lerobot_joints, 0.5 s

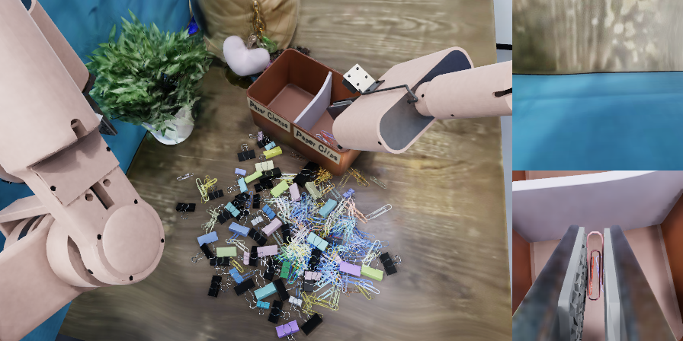R joints -32 108 56 -40 33 59 -22, 609 113 108, 39 50 -77, 81 -58 3, 6. L joints -143 -102 -116 98 -137 138 133, 423 412 211, 0 -1 -100, -100 1 0, 82. Camera 267 121 592, 40 18 -90, 21 -97 -11
{"right_j1.pos": -31.9, "right_j2.pos": 107.9, "right_j3.pos": 56.0, "right_j4.pos": -39.5, "right_j5.pos": 32.6, "right_j6.pos": 59.1, "right_j7.pos": -22.5, "right_grip.pos": 7, "left_j1.pos": -143.2, "left_j2.pos": -102.1, "left_j3.pos": -115.8, "left_j4.pos": 98.2, "left_j5.pos": -136.6, "left_j6.pos": 138.2, "left_j7.pos": 132.7, "left_grip.pos": 100}

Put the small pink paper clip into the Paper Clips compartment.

{"right_j1.pos": -28.8, "right_j2.pos": 112.7, "right_j3.pos": 55.4, "right_j4.pos": -18.5, "right_j5.pos": 36.1, "right_j6.pos": 43.9, "right_j7.pos": -25.4, "right_grip.pos": 5, "left_j1.pos": -143.2, "left_j2.pos": -102.1, "left_j3.pos": -115.8, "left_j4.pos": 98.2, "left_j5.pos": -136.6, "left_j6.pos": 138.2, "left_j7.pos": 132.7, "left_grip.pos": 100}
